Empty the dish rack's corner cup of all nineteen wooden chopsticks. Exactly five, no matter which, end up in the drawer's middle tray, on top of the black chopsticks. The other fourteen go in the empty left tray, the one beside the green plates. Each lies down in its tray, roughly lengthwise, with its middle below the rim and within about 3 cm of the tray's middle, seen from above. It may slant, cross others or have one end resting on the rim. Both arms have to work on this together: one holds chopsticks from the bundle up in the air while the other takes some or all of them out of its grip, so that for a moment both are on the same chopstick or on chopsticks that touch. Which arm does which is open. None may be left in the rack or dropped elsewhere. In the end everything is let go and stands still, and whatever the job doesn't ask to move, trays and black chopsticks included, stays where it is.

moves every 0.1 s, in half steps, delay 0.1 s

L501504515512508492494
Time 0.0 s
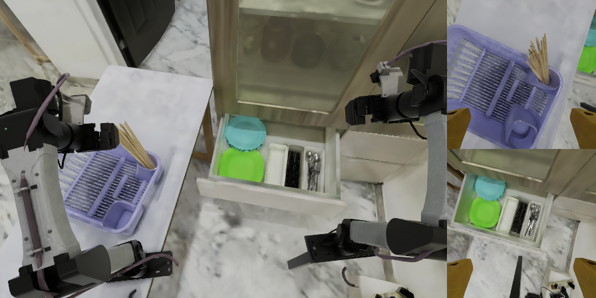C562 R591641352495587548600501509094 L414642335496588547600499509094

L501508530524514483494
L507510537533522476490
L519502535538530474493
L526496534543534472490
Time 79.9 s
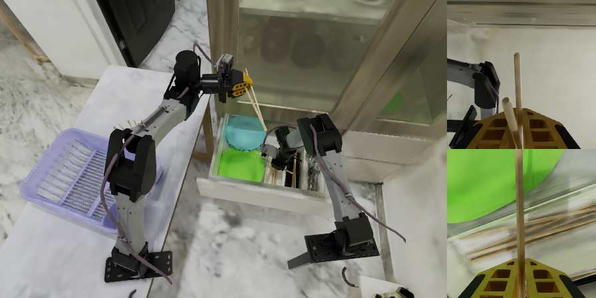C562 R556789382486599505558504581003 L519644381600500499500400503003

R500466511506558496498
R501466509506558496498
R502466511506558496498
R502468511508558497498
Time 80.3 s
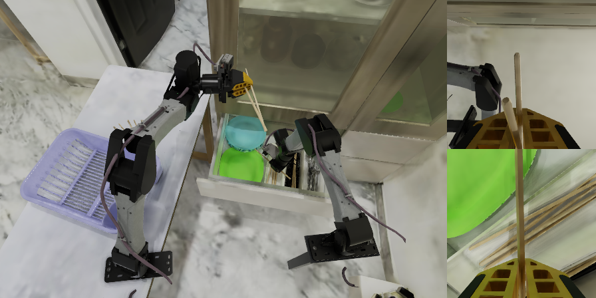C562 R556789379489599507578504562003 L519644381600500499500400503003

R501470513508560497498
R502472511508560497498
R502472511508560497498
R502474511508558495498
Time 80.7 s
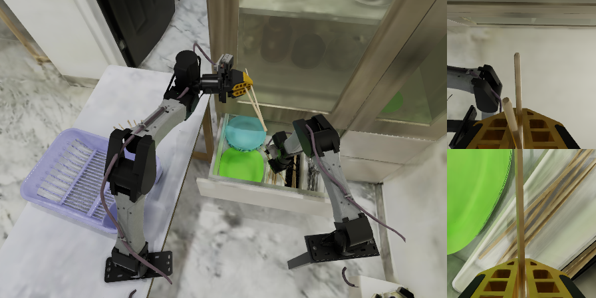C562 R556790378492599510592504538003 L519644381600500499500400503003

R502474511508558495498
R501476513508558495498
R505478510508560495498
R505480508508560495498
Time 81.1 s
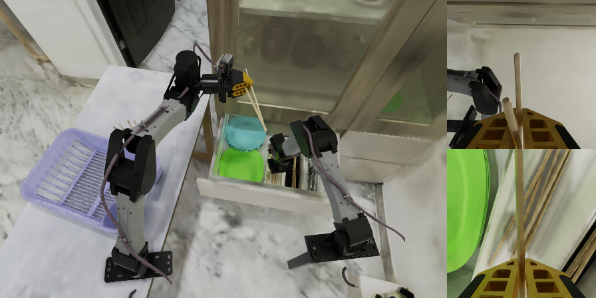C562 R556791377497599511599502511003 L519644381600500499500400503003

R506492507508558495498
R507502505508556495498
R507518505507540494498
R508534501505526493498
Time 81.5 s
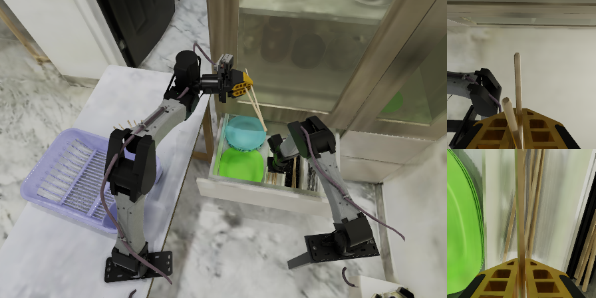C562 R556791377500599514599502485003 L519644381600500499500400503003

R508530501505514493498
R507526505505506493498
R503520514507504494498
R502520518507502494498
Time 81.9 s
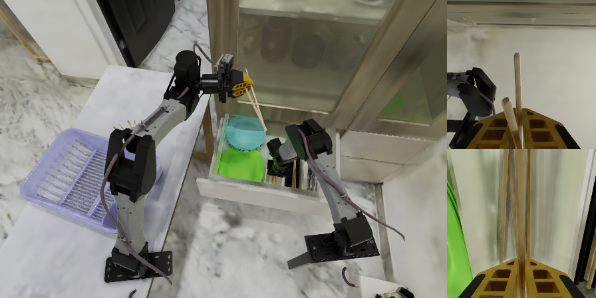C562 R557797375501599512598501480003 L519644381600500499500400503003

R504514512507502494498
R505512510506500496498
R504510512507500494498
R504514512505500493498
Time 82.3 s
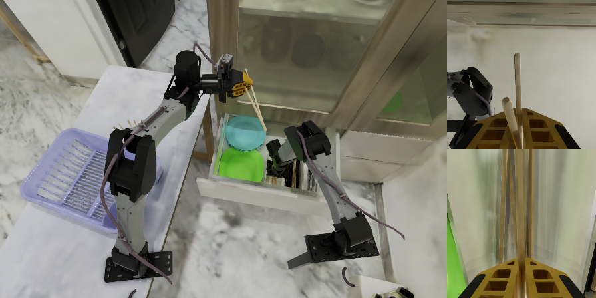C562 R557800376501599513598501480003 L519644381600500499500400503003

R504514512505500493498
R505514510505500493498
R505510508504500495498
R505504508504500495498
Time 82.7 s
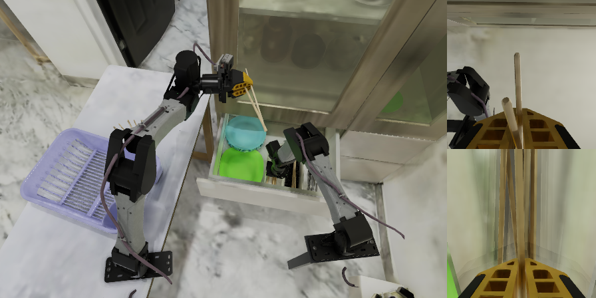C562 R556803376501599513598501480003 L519644381600500499500400503003

R505500510505500493498
R504498512507500494498
R504498512507500494498
R505498508505500493498
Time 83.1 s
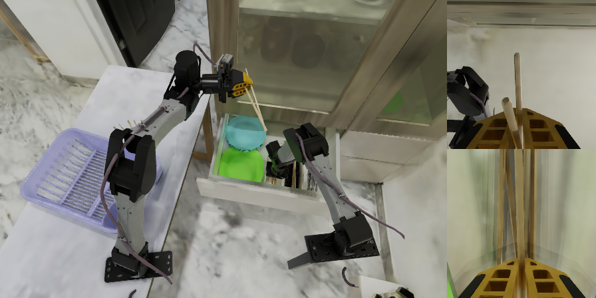C562 R556803376501599513598502480003 L519644381600500499500400503003

R505498508504500495498
R505498508505500493498
R505498508505500493498
R505498508505500493498
R505498508504500495498
R505498508504500495498
R503498508504500495498
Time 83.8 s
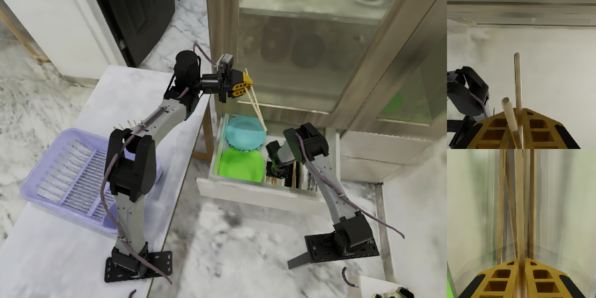C562 R557803376502599513598501480003 L519644381600500499500400503003

R503498508504500495498
R503498508504500495498
R503498508
R502498507
R502498507
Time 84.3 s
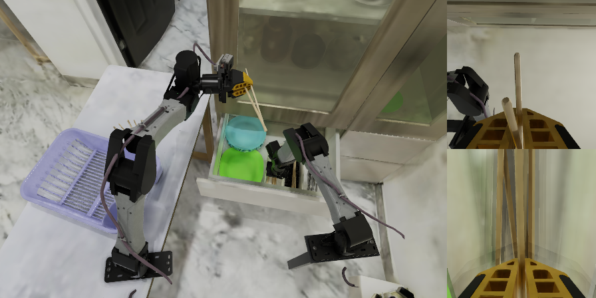C562 R557803376503599514598500480003 L519644381600500499500400503003

R500500504
R500500504
hold
hold
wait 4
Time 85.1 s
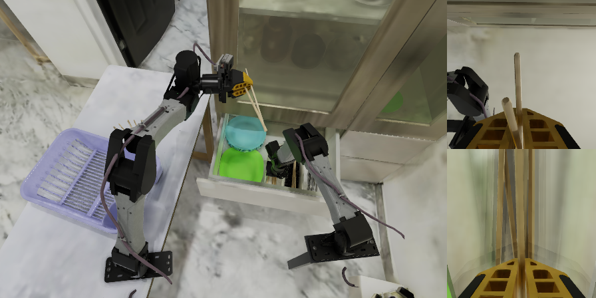C562 R557803377504599515598499480003 L519644381600500499500400503003

R500500500500500500514
R500500500500500500510
R500500500500500500506
hold
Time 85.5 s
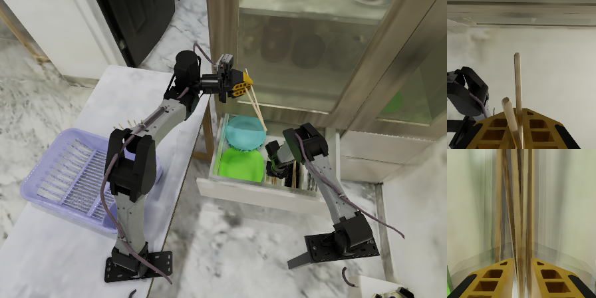C562 R557803377504599515598499480013 L519644381600500499500400503003

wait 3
R495484513504500501500
R492470527506500502500
R492442525506500502500
R493414523506500502500
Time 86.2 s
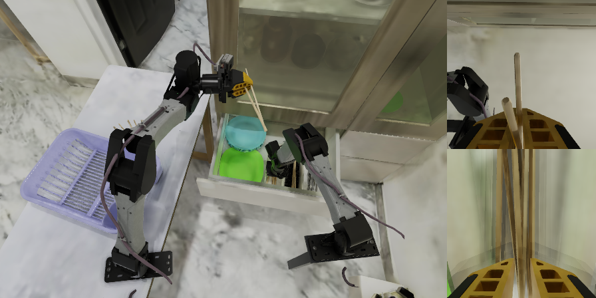C562 R557803377504599515598499480013 L519644381600500499500400503003

R491388522506500502500
R491378524507500503500
R490374515509500514500
R492376499508500524500
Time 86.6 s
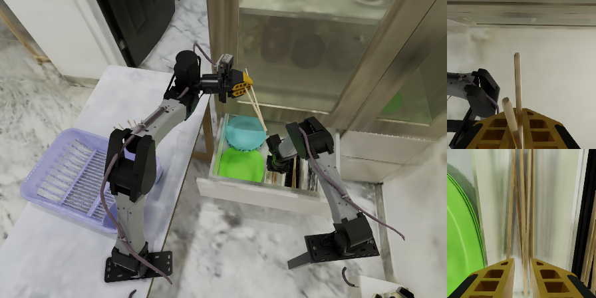C562 R556787379502598518598501480013 L519644381600500499500400503003

R490380492512498537507
R488382493512496546507
R491384490512496552507
R488384487511494554500
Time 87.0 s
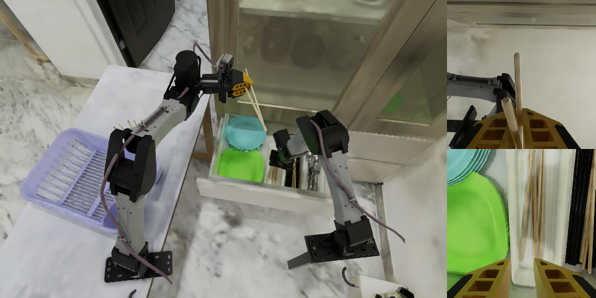C562 R555771378485595526596521479021 L519644381600500499500400503003

R481384482513492554506
R479382481515490555505
R478378481515488555507
R478376479512488556505
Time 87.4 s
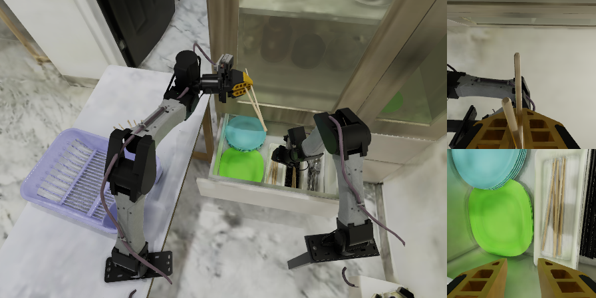C562 R553756377462586533587546482030 L519644381600500499500400503003

R478368479512486556507
R476360478512486558505
R477350476512486558507
R476342474509484559505
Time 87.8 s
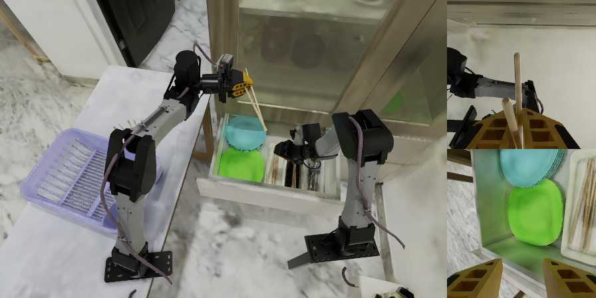C562 R550737375440571536573567489039 L519644381600500499500400503003

R475338471505482558507
R476336467504482557505
R477336465502480555506
R480336464499480551500
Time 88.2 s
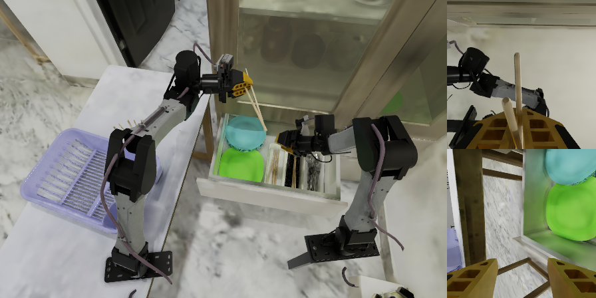C562 R547714374422553533555583495047 L519644381600500499500400503003

R481336467499478551506
R483326478504480551505
R484318485506480550507
R485316483506478550505
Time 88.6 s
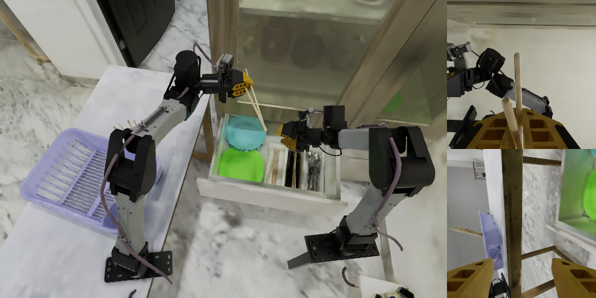C562 R544694370410536525536593495056 L519644381600500499500400503003

R486318480505478549506
R489320474501478548500
R489322472499478547506
R488324470493478545500
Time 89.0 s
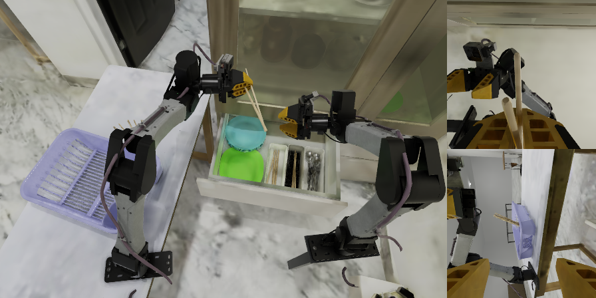C562 R540668371403513520515599506063 L519644381600500499500400503003

R472342468480480531500
R455374466457484518500
R460416476467488509500
R482438485487494506500
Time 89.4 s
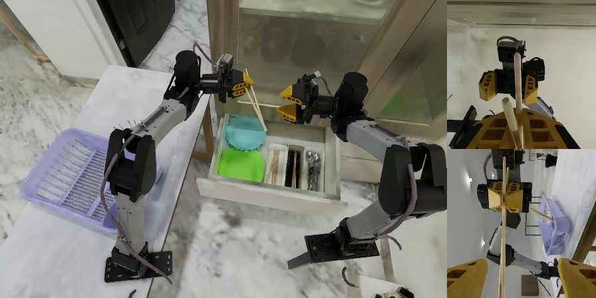C562 R534648370401501511501600500065 L519644381600500499500400503003

R501464487
R504472489
R504474489
R504474489508500501500
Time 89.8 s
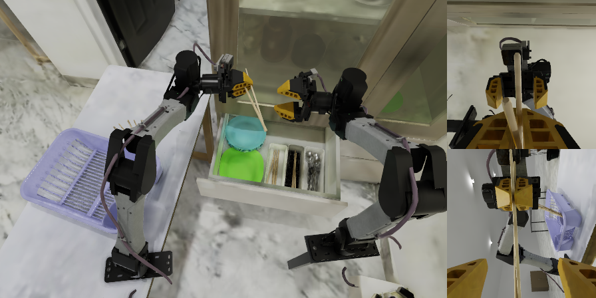C562 R534647369401501511500600494065 L519644381600500499500400503003

R504474489509500499500
R504474489509500499500
R502472488513500501500
R504468489516500502500
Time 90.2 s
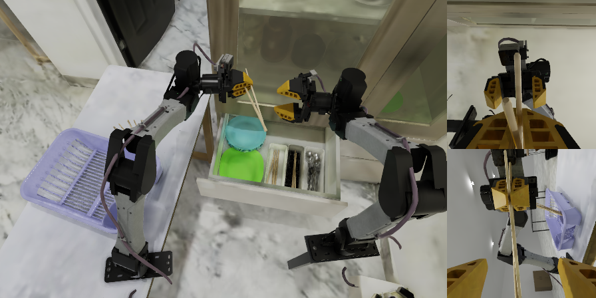C562 R534647370401501511500600492065 L519644381600500499501400503003

R502470488514498501500
R502476488508498501500
R502478488508498501500
R502478488508498501500
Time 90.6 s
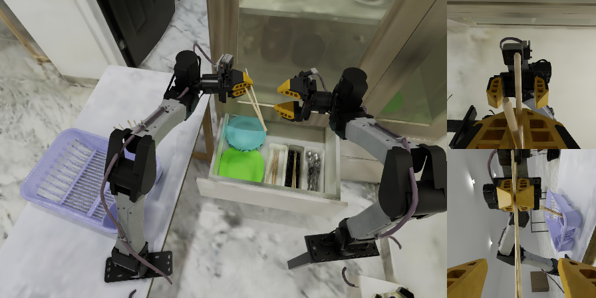C562 R534646370401500511500600495065 L519644381600500499500400503003

R502478488506498500500
R502480488506498500500
R502480488507498498500
R502480488509498499500
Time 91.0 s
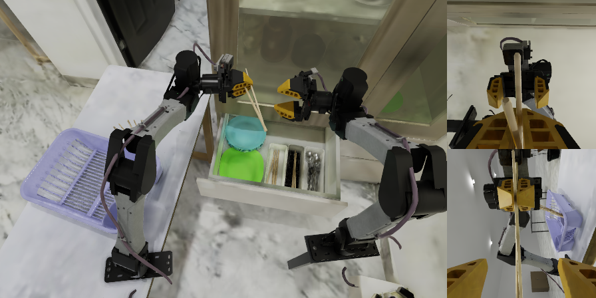C562 R534646370401501511500600492065 L519644381600500499500400503003

R502474488513498501500
R502472488514498501500
R503474486513498501500
R503476486511498500500
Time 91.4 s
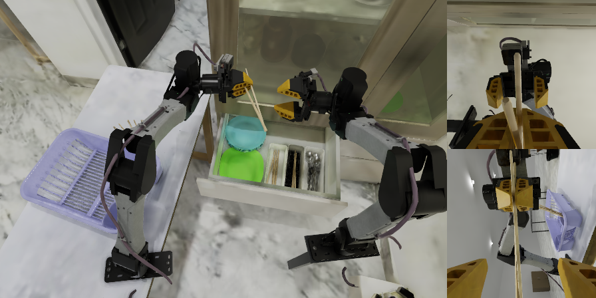C562 R534646370401501511500600494065 L519644381600500499501400503003

R503476486511498500500
R503476486511498500500
R502476488511498500500
R503474486513498501500
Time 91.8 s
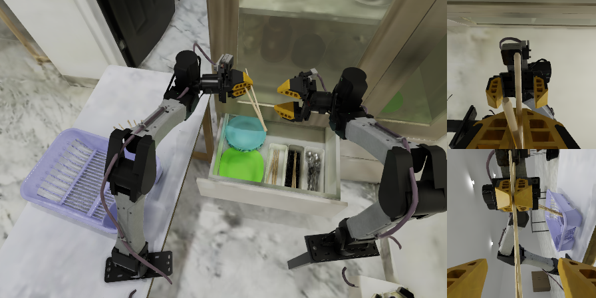C562 R534647370401501511500600493065 L519644381600500499501400503003

R503474486513498501500
R502474488513498501500
R473474492513498501500
R446474496513498501500
R438476500511500500500
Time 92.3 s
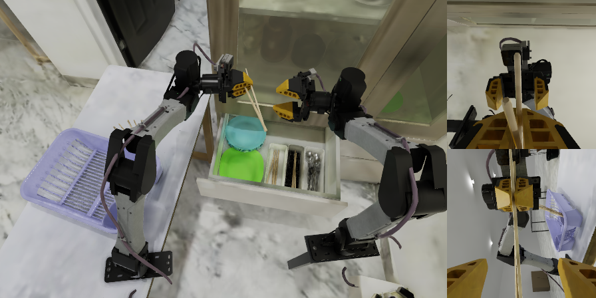C562 R530645369400500509500600495065 L519644381600500499501400503003

R443482508506502500491
R454488514504506500491
R458490514504506500500
R468488511504504501500
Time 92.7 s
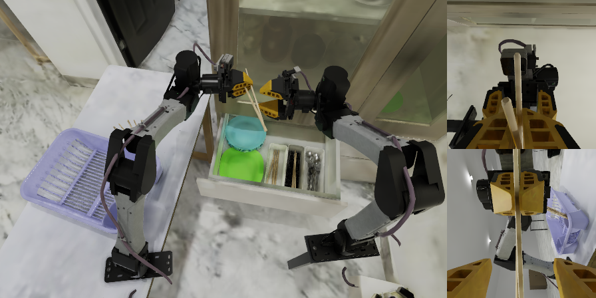C562 R520645369400501509501600496057 L519644381600500499501400503003

R475488510
R480488507
R483486506
R483484504506502500500
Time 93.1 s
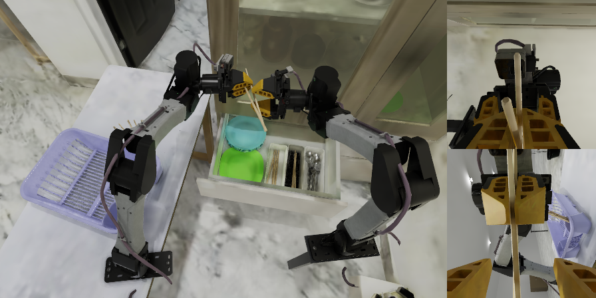C562 R516645371401501510500600495057 L519644381600500499501400503003

R484484502506502500500
R484486502506500500500
R489488502
R493490502
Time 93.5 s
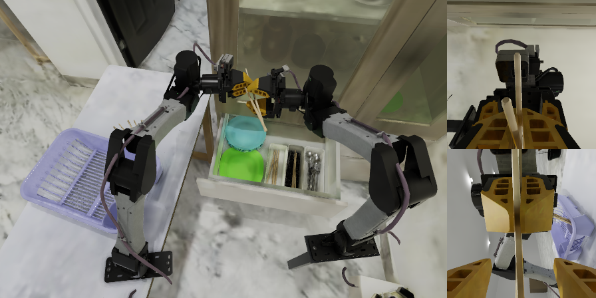C562 R513645371401501510500600496057 L519644381600500499501400503003

R498490499
R500488500
R500490500
R501490498
R501490498
R501490498
R501490498
R501488498
R501488498
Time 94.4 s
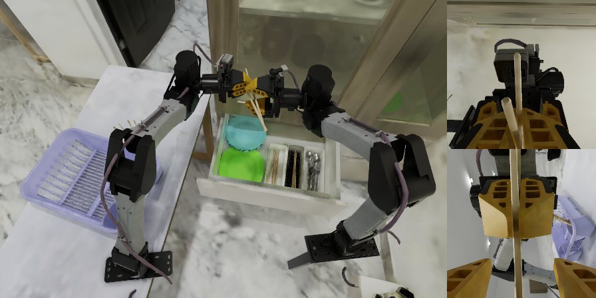C562 R513645372401501511500600496057 L519644381600500499501400503003

R501490498
R501492498
R501492498
R501492498
R501492498
R501492498
R501492496
R501494496
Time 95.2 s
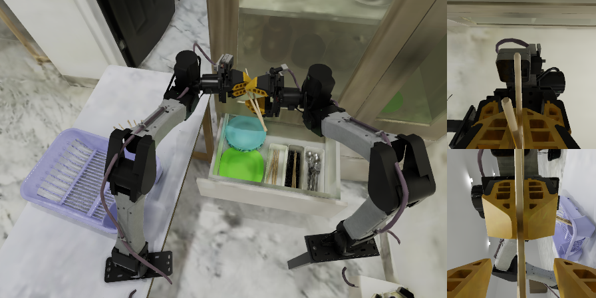C562 R512644372401501511500600497057 L519644381600500499501400503003

R501494496
R501494496
R501494496
R501494496
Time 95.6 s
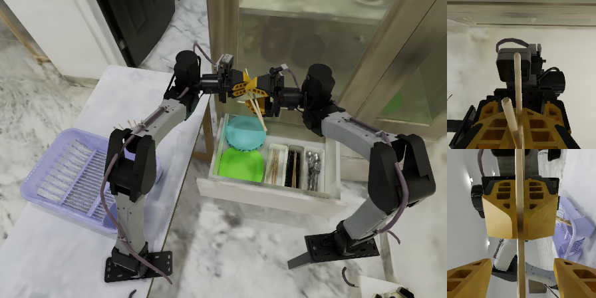C562 R512644372401501511501600497057 L519644381600500499501400503003

R501494496
R501494498
R501494498
R501494498502500501472
R501494498502500501472
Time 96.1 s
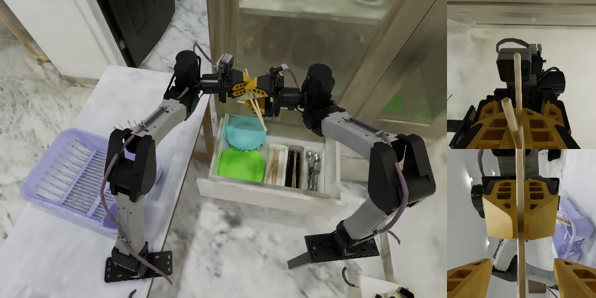C562 R512644372401501511501600498042 L519644381600500499501400503003

R501494498502500501460
R501496498502502501471
R501496498502502501492
R501496498
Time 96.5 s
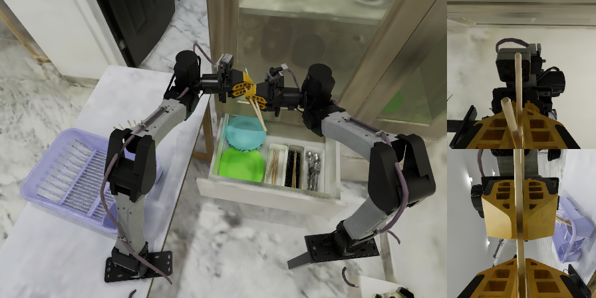C562 R512644372401501511501600497004 L519644381600500499500400502003

R501496496
R501496498
R501496498 L500500500500500500531
R501496498 L500500500500500500531
R501496496 L500500500500500500518
R501496496
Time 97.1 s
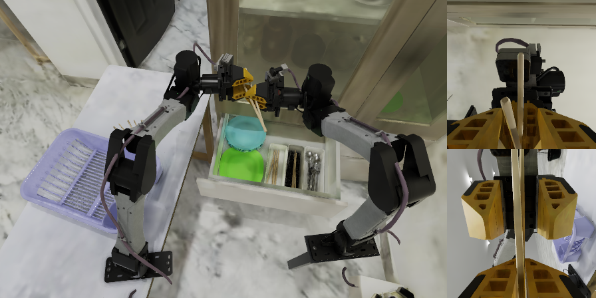C562 R512644372401501511501600498003 L519644381600500499500400502032

R501496496
R501496498
R529502496 L470500499500500500508
R557510496 L440500500500500500508
R580518492500502500498 L417500498
R568526490 L428488493
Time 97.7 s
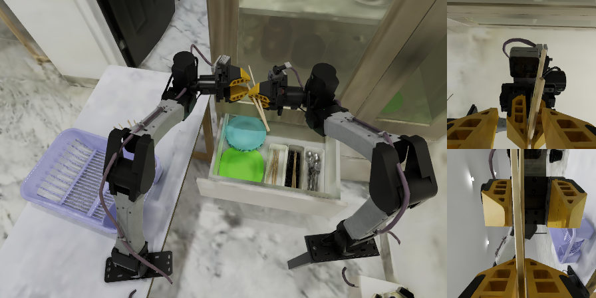C562 R518643373401500513500600501003 L513648383600501501501400505040

R557548492495502496498 L441468475509498505505
R553566495495504496498 L451456460516496513505
R564580501495508496498 L450450453530496516500
R551566501495506496498 L462448464541498510500
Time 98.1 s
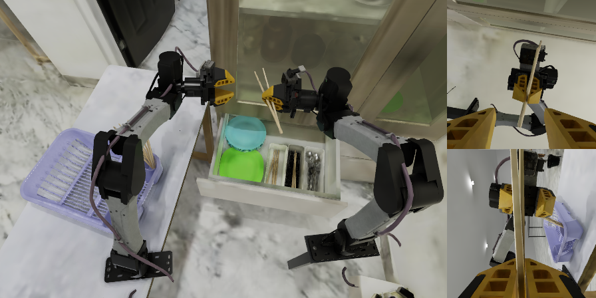C562 R527649373401501517501600501003 L504648380599510503509402515045

R551572502493506495498 L460454476547494512500
R552582503493508495498 L461462474540490518500
R562598507491510495498 L457458473541488520500
R549586506489508496498 L466446483546492514500
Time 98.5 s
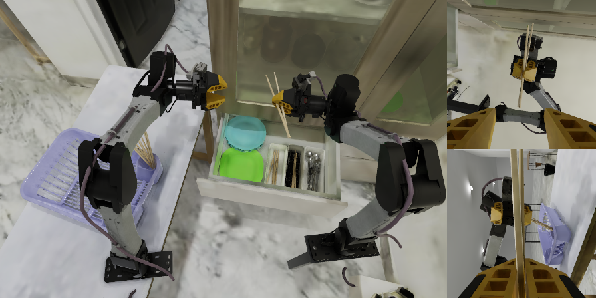C562 R535655375402502522503600503003 L498648376598519507519402509045

R548588504491506496498 L465442484545492515507
R552590503493506497498 L463450479540490520507
R561602504491508496498 L457450477539488522500
R548588499488506498498 L465448484538490517500
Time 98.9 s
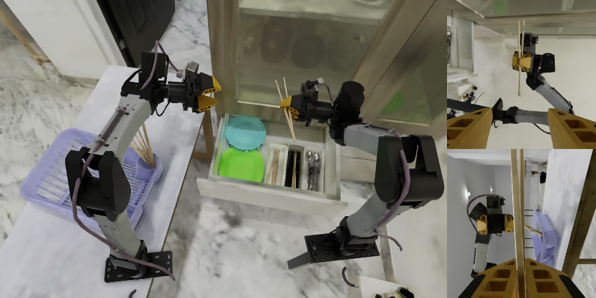C562 R543665377404504527505600503003 L492646372595528514529404500051

R545584496491506496498 L466448483537490516500
R546588497493506497498 L463456479533490521500
R554604499491508496498 L456460476532488523500
R543592495488506498498 L463460484531490519500
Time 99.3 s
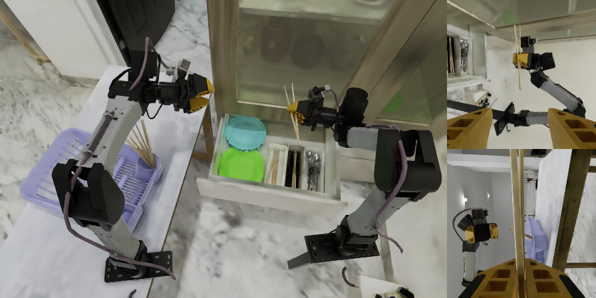C562 R550675380406507532508600502003 L487643369590537522539408493051

R540588492491506496498 L462460481531490519508
R540590490493506497498 L460468476525488523508
R548606493491508496498 L455472472525486525500
R537590488490506498498 L463476479522490519500
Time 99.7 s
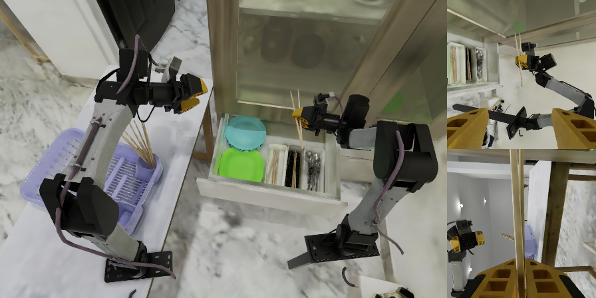C562 R556685382408510537511599502003 L482639366585543531549414486059

R533588487491504496498 L459480478522490521500
R533592487491504496498 L456490474517488524500
R539604494493506495498 L450490470520488527500
R534580496497506497498 L460488476517490522500
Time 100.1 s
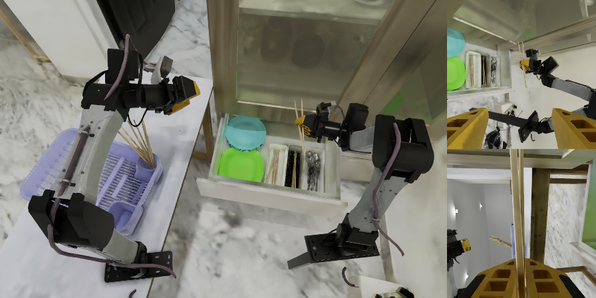C562 R561698382409514539514599498003 L476637363578550539559421483059

R530576499497506497498 L458490475517490524508
R533578504498506495498 L453498471513490527508
R538594506497508492498 L446498468514488529500
R532576502498508495498 L456492474517490524500
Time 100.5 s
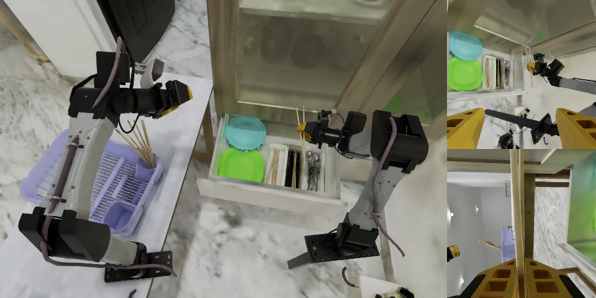C562 R565709383411517542517598497003 L470636359569557545569430483066

R530576501498508493498 L454494474514492525505
R531582503498508493498 L450502470511490528505
R535596505497508492498 L442504467512488530500
R529578498496508494498 L454498474512492524500
